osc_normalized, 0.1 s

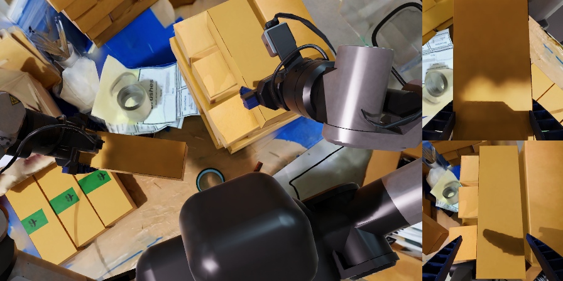R 309 -204 472, 51 5 -86, 10 -100 0, 102. L 364 213 239, -23 -41 -88, -87 49 0, 85. Camera 107 1 1145, 19 -7 -98, -37 -93 0

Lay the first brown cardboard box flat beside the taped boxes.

[-0.002, -0.015, -0.004, -0.007, 0.005, -0.017, -1.00, 0.000, 0.000, 0.000, 0.000, 0.000, 0.000, -0.40]
